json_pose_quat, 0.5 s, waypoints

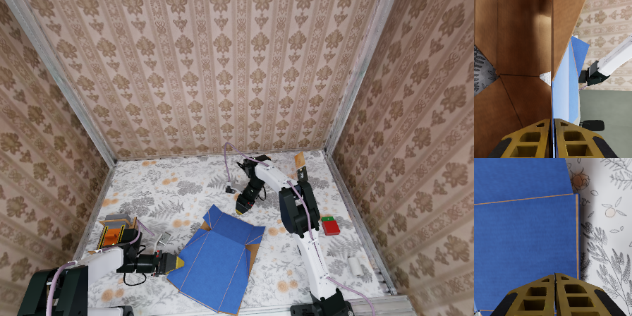R 368 -68 67, -36 48 -80, 74 -38 -56, 0. L 167 151 98, 1 -95 -31, -15 -31 94, 3. Camera -89 -35 896, 67 -4 -74, -7 -100 -1
{"right": {"position": [0.368, -0.068, 0.067], "rotation": [0.313, -0.830, -0.460, 0.041], "gripper": 0.000}, "left": {"position": [0.167, 0.151, 0.098], "rotation": [0.586, 0.807, -0.057, 0.046], "gripper": 0.003}}

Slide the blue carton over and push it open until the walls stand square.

{"right": {"position": [0.374, -0.068, 0.044], "rotation": [0.277, -0.835, -0.475, 0.024]}, "left": {"gripper": 0.000}}
